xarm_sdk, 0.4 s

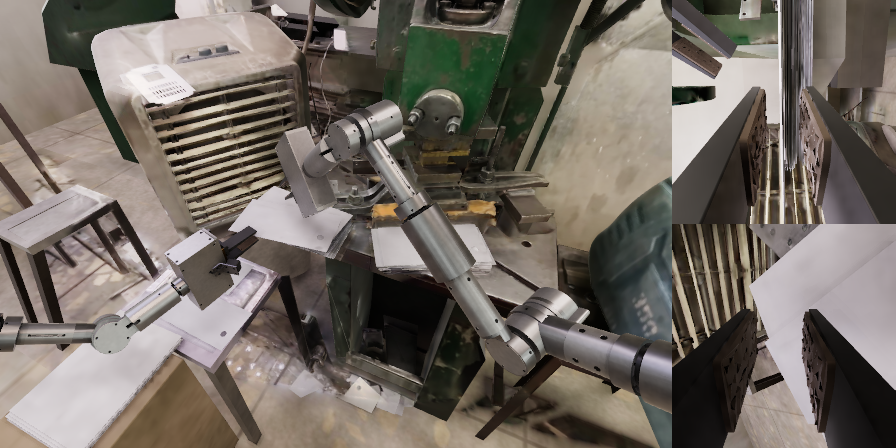R 660 99 129, 59 38 -71, -60 -37 -71, 22. L 586 185 57, 78 -62 2, 4 1 -100, 17. Base. Head 0 42. Camera 82 -2 544, 74 0 -67, -1 -100 0
right.set_servo_cartesian([659.8, 99.2, 129.1, -135.0, 0.6, -57.7])
right.set_gripper_position(245)
left.set_servo_cartesian([586.1, 185.2, 57.0, -88.7, 1.7, -128.4])
left.set_gripper_position(180)
base.move(0.0, 0.0, 0.0)
head.move(0.0, 41.9)

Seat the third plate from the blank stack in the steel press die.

right.set_servo_cartesian([660.1, 99.0, 129.2, -135.0, 0.7, -57.8])
right.set_gripper_position(240)
left.set_servo_cartesian([592.7, 179.3, 58.2, -88.6, 1.7, -128.4])
left.set_gripper_position(129)
base.move(0.0, 0.1, 0.0)
head.move(0.0, 41.8)
